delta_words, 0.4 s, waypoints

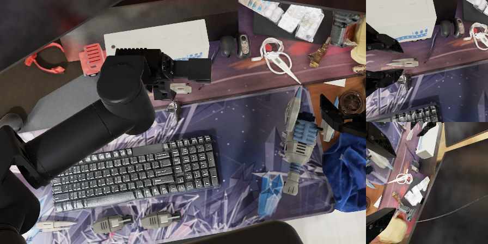R 323 887 264, -36 58 73, 90 1 44, 108. L -29 1039 301, 21 97 12, -4 13 -99, 40. Camera 1088, 0 98 20, 100 0 0

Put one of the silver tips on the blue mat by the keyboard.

L down 3 away 1 tipaway 0 close 6
